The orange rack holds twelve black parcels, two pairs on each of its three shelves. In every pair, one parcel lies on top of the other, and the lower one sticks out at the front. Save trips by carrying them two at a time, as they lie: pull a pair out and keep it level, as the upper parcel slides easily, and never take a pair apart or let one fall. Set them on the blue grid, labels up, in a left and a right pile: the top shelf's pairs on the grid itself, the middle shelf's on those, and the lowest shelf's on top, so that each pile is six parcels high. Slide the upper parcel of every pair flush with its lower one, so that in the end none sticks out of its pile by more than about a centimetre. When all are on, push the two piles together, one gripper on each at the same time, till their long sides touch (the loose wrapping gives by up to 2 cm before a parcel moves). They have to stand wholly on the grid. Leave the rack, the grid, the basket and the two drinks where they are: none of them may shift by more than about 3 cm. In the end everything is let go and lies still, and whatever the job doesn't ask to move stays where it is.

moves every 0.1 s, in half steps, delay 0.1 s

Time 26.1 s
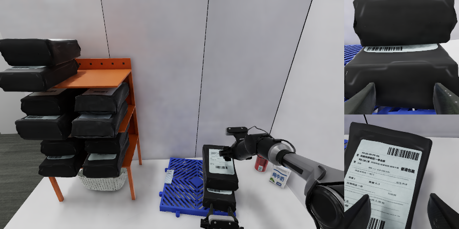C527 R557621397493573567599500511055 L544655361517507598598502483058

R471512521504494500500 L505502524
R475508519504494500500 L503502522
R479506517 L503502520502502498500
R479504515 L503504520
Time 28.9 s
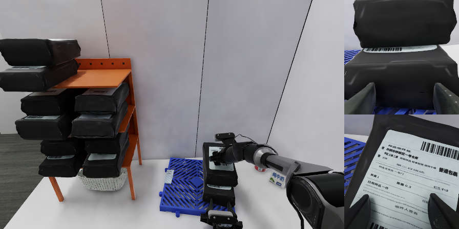C527 R550630402487571570598499519055 L545655366518504598598503482058

R506522492
R506522492
R503520480
R497518468
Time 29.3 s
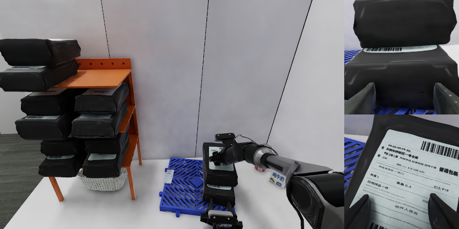C527 R550630402487570570598500518055 L545655366518504598598503482058

R494518456494502500500
R490518448492502500500
R486518445492502498500
R482518445492500498500
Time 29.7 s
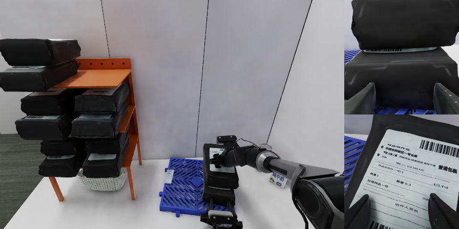C527 R550630398488569571599501516055 L545655366518504598598503482058

R484518451492500498500
R486516457492498498500
R489514467492498498500
R493512476492498498500
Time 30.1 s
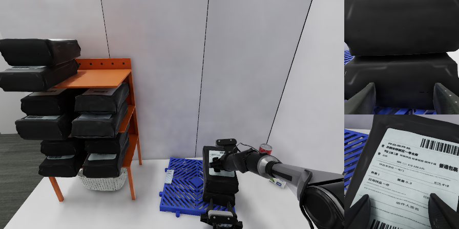C527 R548630393488569571599501515055 L545655366518504598598503482058

R495510482492498496500
R497506482492498496500
R497502484492498496500
R497498484492498498500
